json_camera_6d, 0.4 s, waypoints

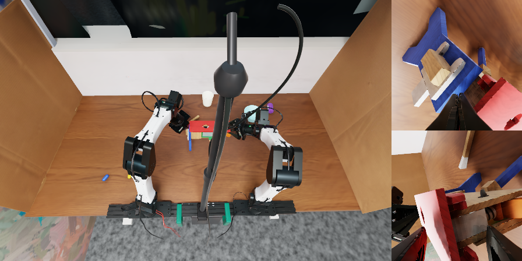R 166 -11 996, -83 -7 55, 37 66 65, 47. L -44 -20 993, 41 31 86, 62 -78 -2, 0. Camera 995, 1 -55 -84
{"right": {"position": [0.166, -0.011, 0.996], "rotation": [0.408, -0.748, 0.524, 0.374, 0.660, 0.651], "gripper": 0.047}, "left": {"position": [-0.044, -0.020, 0.993], "rotation": [-0.665, -0.541, 0.515, 0.624, -0.781, -0.016], "gripper": 0.000}}

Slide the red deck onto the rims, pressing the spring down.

{"right": {"position": [0.198, -0.018, 0.990], "rotation": [0.404, -0.756, 0.515, 0.373, 0.650, 0.662], "gripper": 0.000}, "left": {"position": [-0.069, -0.009, 1.009], "rotation": [-0.665, -0.542, 0.514, 0.623, -0.782, -0.018], "gripper": 0.000}}
